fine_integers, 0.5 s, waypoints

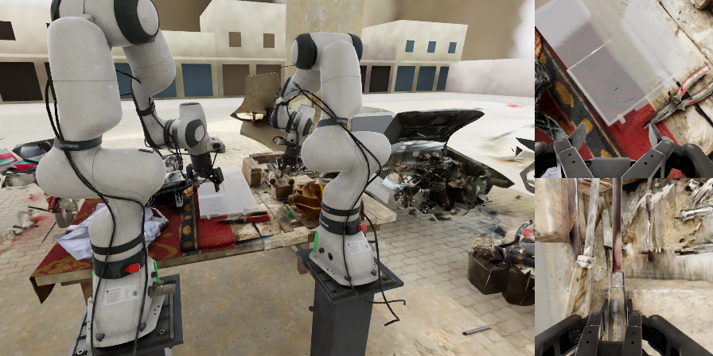R 573 -345 87, 12 25 -96, -9 -96 -26, 28. L 412 48 124, 16 -12 -98, -62 -78 0, 89. Camera -681 145 562, 90 -29 -34, -30 -95 0
57323,-34469,8675,-28729,1513,-1557,2784,41218,4800,12377,28910,-10124,2997,8920

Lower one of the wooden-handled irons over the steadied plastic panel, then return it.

57322,-34474,8674,-28724,1515,-1557,4430,41105,4908,12445,28899,-10154,2980,8879
